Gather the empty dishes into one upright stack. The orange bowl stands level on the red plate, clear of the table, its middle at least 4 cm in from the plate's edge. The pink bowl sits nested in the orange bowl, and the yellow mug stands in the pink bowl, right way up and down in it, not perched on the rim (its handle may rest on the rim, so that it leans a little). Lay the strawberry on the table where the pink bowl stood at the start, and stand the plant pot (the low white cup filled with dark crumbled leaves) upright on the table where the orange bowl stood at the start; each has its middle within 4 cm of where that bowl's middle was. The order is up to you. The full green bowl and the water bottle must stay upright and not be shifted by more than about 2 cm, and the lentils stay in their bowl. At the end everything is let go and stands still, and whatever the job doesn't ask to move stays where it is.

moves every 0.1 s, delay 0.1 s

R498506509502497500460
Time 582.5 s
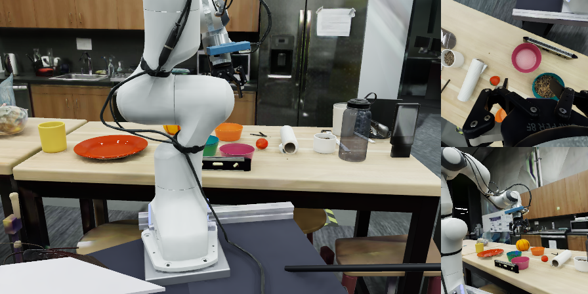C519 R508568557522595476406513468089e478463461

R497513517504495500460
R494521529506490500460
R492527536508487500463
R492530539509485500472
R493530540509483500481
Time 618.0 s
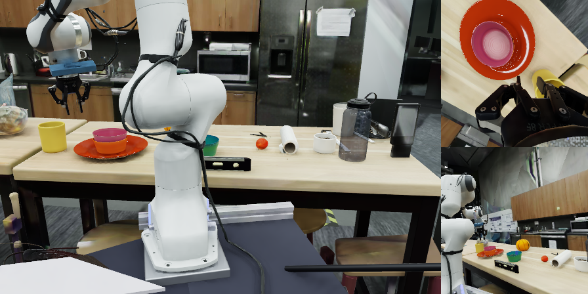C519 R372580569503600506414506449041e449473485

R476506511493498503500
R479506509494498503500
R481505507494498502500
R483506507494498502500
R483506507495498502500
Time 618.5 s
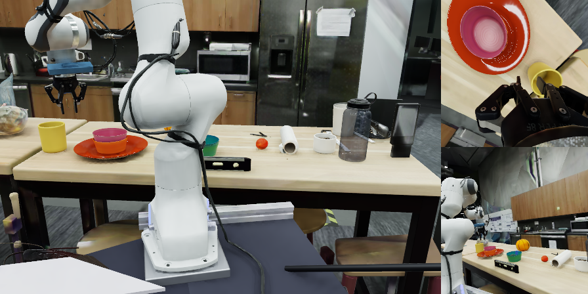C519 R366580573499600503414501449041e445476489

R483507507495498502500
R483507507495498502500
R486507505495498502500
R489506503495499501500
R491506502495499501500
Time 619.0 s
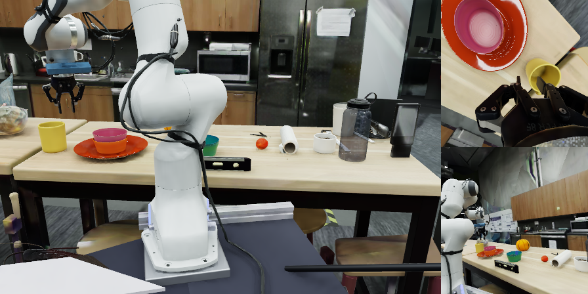C519 R363581575498600502414499449041e444478492

R492505501495498501500
R492505500496498501500
R492505500496498501500
R493505500497499500500
R495504501
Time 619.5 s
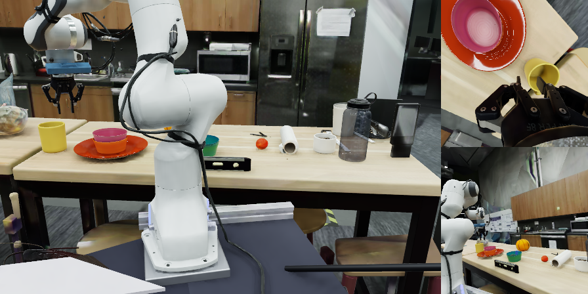C519 R362581575497600499415497448041e443479493

R497502501
hold
hold
hold
R501499498
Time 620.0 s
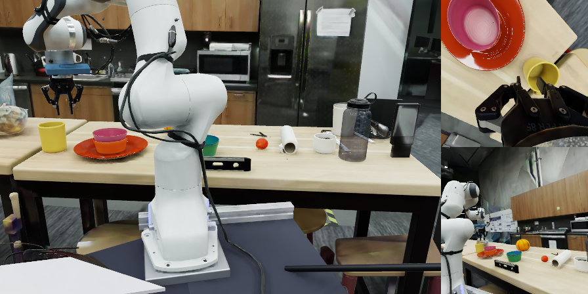C519 R361582575497600498415496448041e442480494

R501499498
R501500498
R501500498
R502500498
R502500499
R502500499
R502500499
R502500499
R502500499
R502499500
R502499500
R502498500
R502499500
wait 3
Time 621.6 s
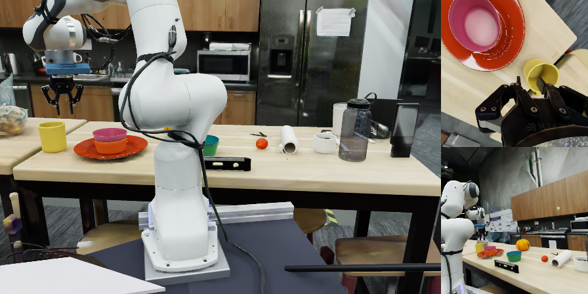C519 R362582575497600498415496448041e442481494

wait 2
R495514503
R491529506
R489534507
R489538508
R490537508
R492529507
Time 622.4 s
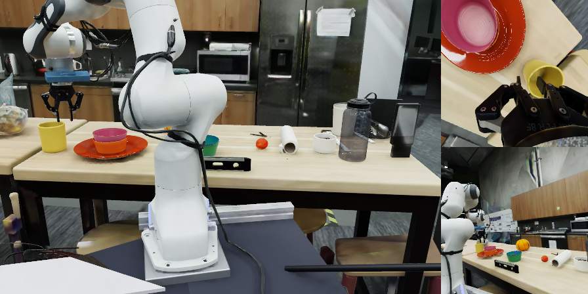C519 R360591575497600497415496447041e440483496

R493522507
R494514506
R495509506
R496506506
R496505506
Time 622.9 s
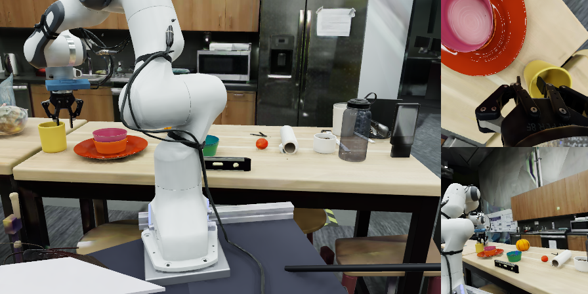C519 R360595575497600497415496447041e438485497

R496505506501500501460
R496505505501500500460
R497504504500500500463
R498502504500500500472
R498500504500500500481
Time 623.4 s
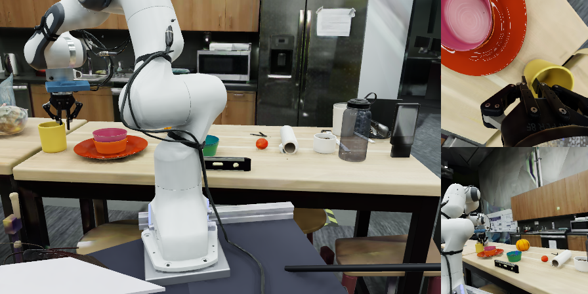C519 R359597575497600497415496448011e438485498

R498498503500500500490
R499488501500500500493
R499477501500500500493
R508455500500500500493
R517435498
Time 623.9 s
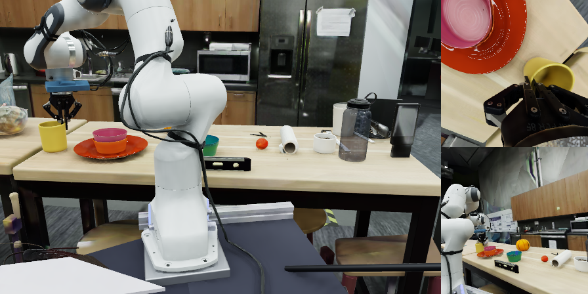C519 R358595577496600498415496448008e439485497

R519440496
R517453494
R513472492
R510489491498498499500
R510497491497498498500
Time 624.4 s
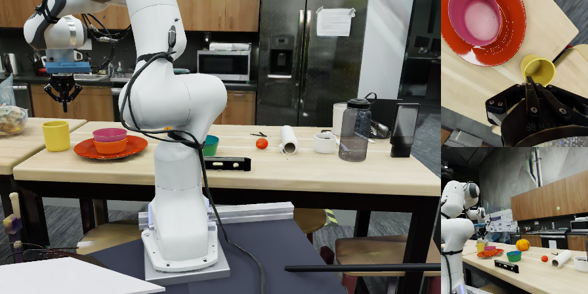C519 R361580578496600500414496449001e442481494

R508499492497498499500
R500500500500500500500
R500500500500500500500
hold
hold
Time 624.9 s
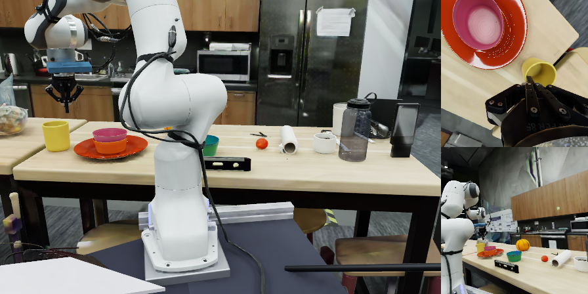C519 R362581577497600498414497448001e442480494

R498500500500500500540
R498500500500500500540
R498500500500500500537
R498500500500500500529
R499500500500500500520
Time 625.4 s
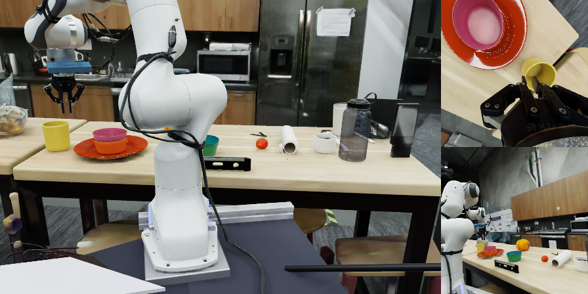C519 R362581577497600498415497448029e442480494

R499500501500500500511
hold
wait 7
R498514504
R496529507
R494539510500499501500
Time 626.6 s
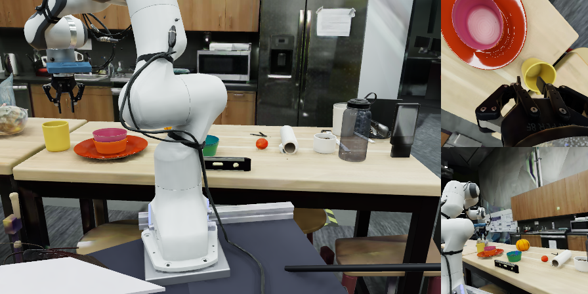C519 R362583577498600498415497448040e442481495

R492543510
R492541509
R493532507
R494524506
R495513505
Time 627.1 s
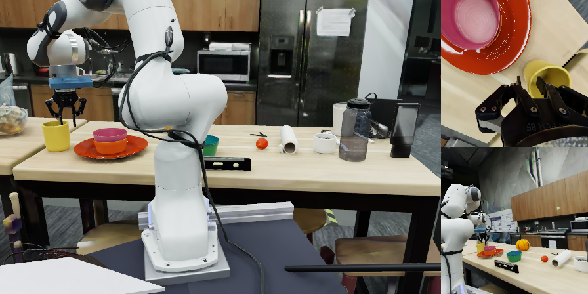C519 R362596578498600496414497448040e439485499

R495507505
R496503505
R496502505
R496502505502499502461
R496502505502499502461
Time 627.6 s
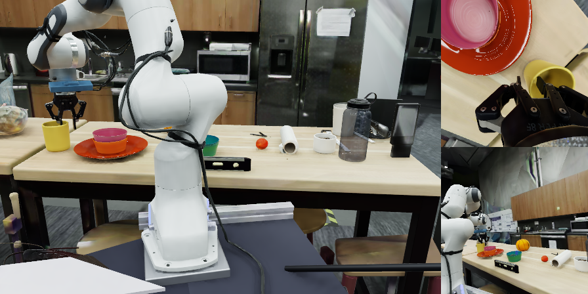C519 R361597578498600497414496448038e438486500

R497502504501499501463
R499502502501499501472
R499502501500499500481
R500501501500500500490
R500490500500500500493
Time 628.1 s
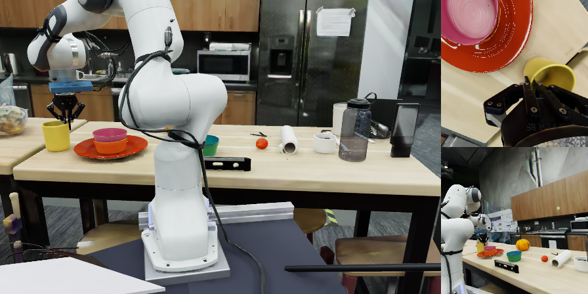C519 R360598579497600498415496447008e438486499

R500479500500500500493
R508457499500500500493
R516436497
R518440495
R515452492
R511471490
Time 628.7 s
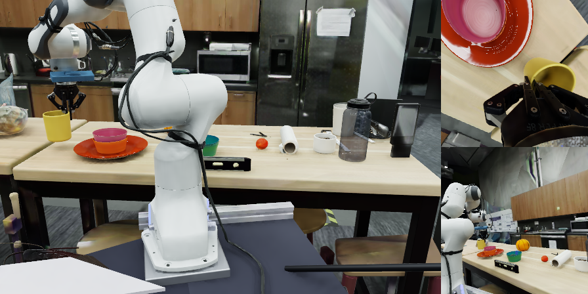C519 R363585581496600500415496447008e441483497

R507485489
R506491489
R506491489
R504490491
R503490493
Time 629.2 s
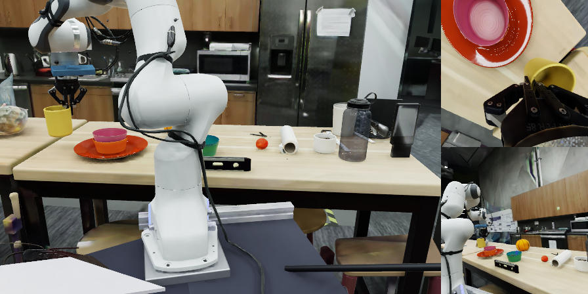C519 R364583580497600499415497447008e442481496

R502492495
R501496496
R499500498
R499502499
R498503501
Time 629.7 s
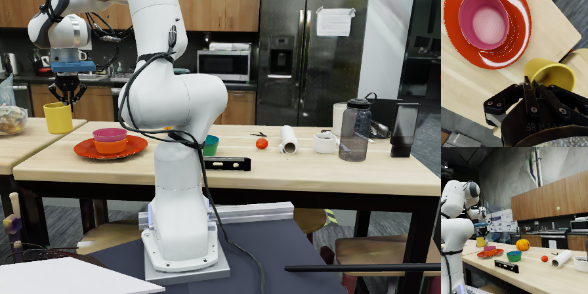C519 R365581578497600498415497447008e443480494

R498502502
R498501502
R498501503
R498501503
R498501503
R498501503
R498501503
R498501503
R498501503
R498501503
R498501503
R498501503
R499501502
hold
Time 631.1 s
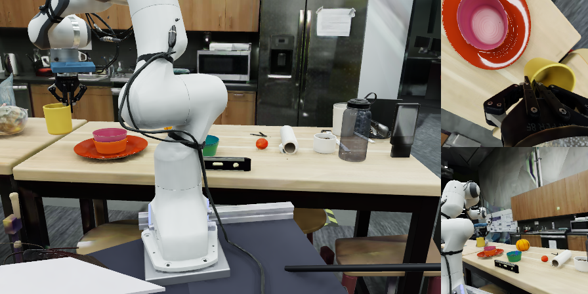C519 R364581578497600498415496447008e443480494

hold
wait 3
R517488497
R535477494
R549475491
R558475486
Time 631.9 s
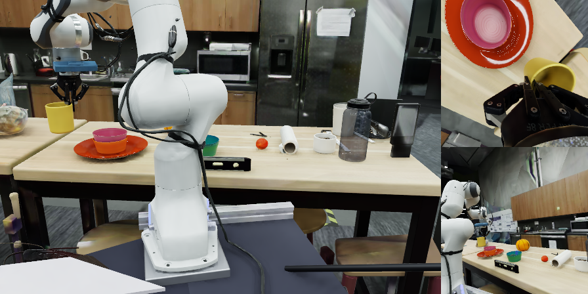C519 R367579580496600499415496447008e445479494

R560479481
R559485477
R558488476
R556491476
R556493477
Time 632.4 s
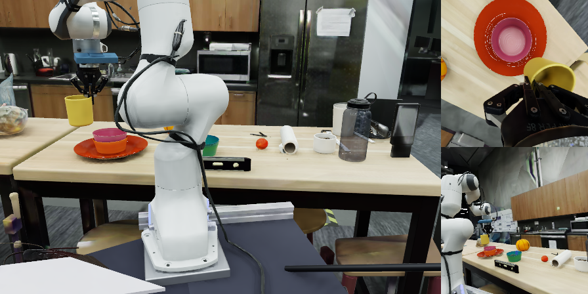C519 R388573578497600498415496447008e455471486

R556495478
R555496479
R550508480
R546519481
R537523482
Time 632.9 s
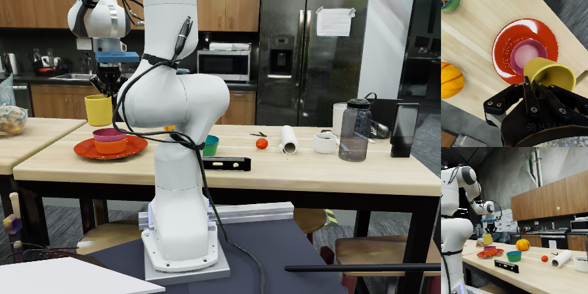C519 R405574575497600498415496447008e461467479

R525532484
R514536487
R507534489
R503531491
R502523493
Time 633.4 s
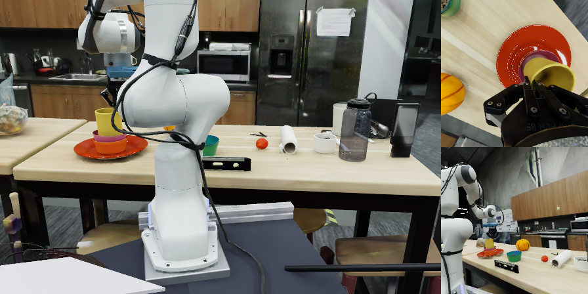C519 R411586573497600498415496448008e462467479

R502516494
R501508495
R501504495
R501504495
R501504495
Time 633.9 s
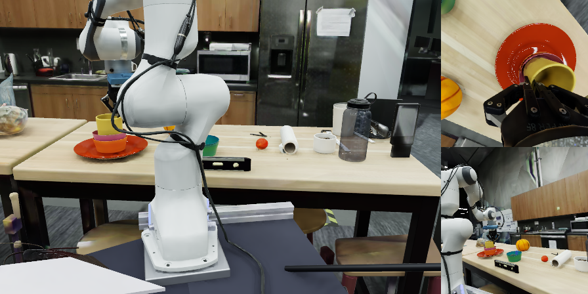C519 R411589573497600498415496447008e462468481

R501504495
R502504494
R502504494500500500524
R502504495500500500524
R502492495499500500523
R502478497500500500514
R510458500500500500540
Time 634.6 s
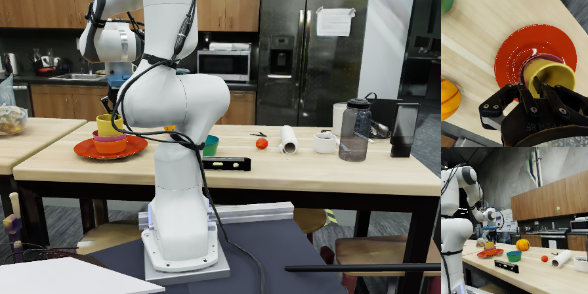C519 R411590572496600499415496447032e462467479

R519442499499500500540
R519450498498500499539
R516464498498500499530
R510481498498500498521
R506492498498500498513
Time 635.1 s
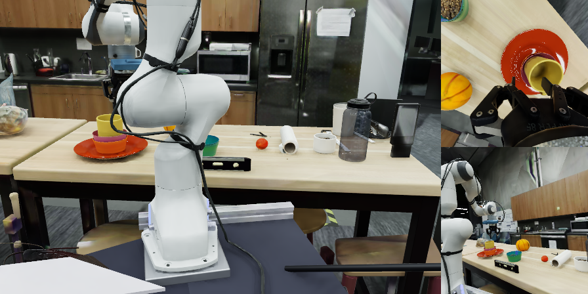C519 R415577572495600500415496448065e466465473

R505496498497500498500
R505497498497500498500
R504496500
R503496502
R501497503
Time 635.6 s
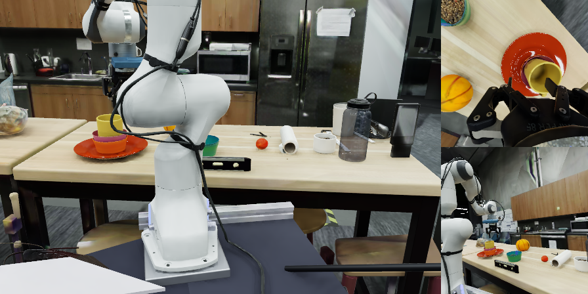C519 R416576571496600498415495448073e467465473

R501498502
hold
hold
hold
hold
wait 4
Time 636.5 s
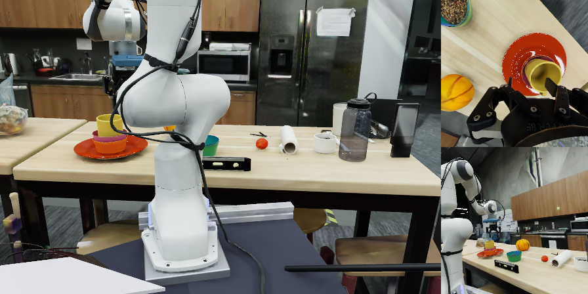C519 R416575571496600498415496448073e467465473

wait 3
R504501504501502500500e500500501
R520504513501507500500e501501504
R544509526501514499500e504502509
R573515539501523499500e507503515
R601520547501532499500e510505521
R625524549501539499500e515506525
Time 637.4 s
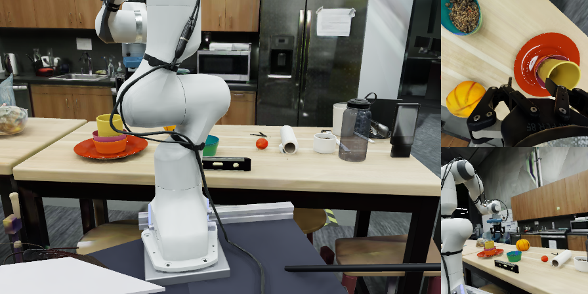C519 R434578579497600497407497463073e469466476

R593519535502530499500e512505519
R602520528502532499500e516506520
R613522520502537499500e521507520
R637525512502543499500e529508520
R606520507502533499500e523506516
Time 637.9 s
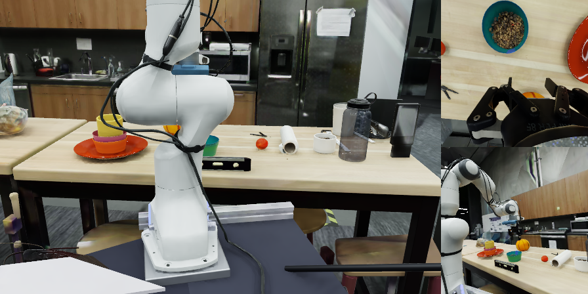C519 R475585588498600498400498501073e474467482

R609521498502533499500e526507514
R605520490502534499500e528507512
R612521481502536499500e531508509
R610520475502535499500e532508507
R590518475502529499500e528507505
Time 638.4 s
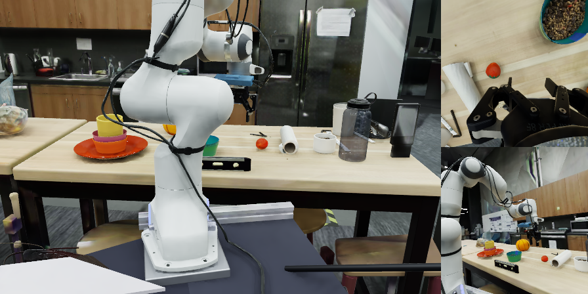C519 R526593581499600498412500547073e485470486

R558513484502521499500e520505503
R526507495502513499500e511503502
R505503503502507499500
R497500507502504499500
R497500506502503499500
